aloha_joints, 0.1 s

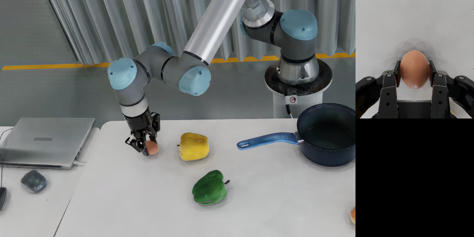R joints 88 -115 -95 -60 90 82, 615 -155 22, 0 -1 -100, -100 -10 0, 41. Camera 1058 591 904, -45 -58 -68, -65 73 -19
[1.536, -2.015, -1.656, -1.045, 1.567, 1.439, 0.47]

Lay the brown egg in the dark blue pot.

[1.536, -2.015, -1.655, -1.045, 1.567, 1.439, 0.01]
